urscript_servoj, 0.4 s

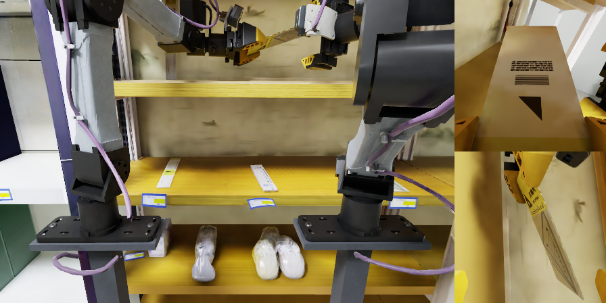R joints -22 38 47 -17 -54 -90, 248 -185 367, 84 53 -8, 13 -6 99, 92. L joints -24 93 72 18 63 -18, 337 -79 356, 6 -100 -2, -93 -6 35, 73. Camera -413 2 293, 96 0 -29, 0 -100 0
servoj([-0.3778, 0.6553, 0.8163, -0.3021, -0.9386, -1.5651]) # right
rq_move(3) # right
servoj([-0.4146, 1.6178, 1.2564, 0.3083, 1.0953, -0.3095]) # left
rq_move(54) # left

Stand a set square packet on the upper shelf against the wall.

servoj([-0.4582, 0.7333, 0.8513, -0.2705, -1.1543, -1.6185]) # right
rq_move(0) # right
servoj([-0.4079, 1.6186, 1.2597, 0.3195, 1.1091, -1.4310]) # left
rq_move(70) # left
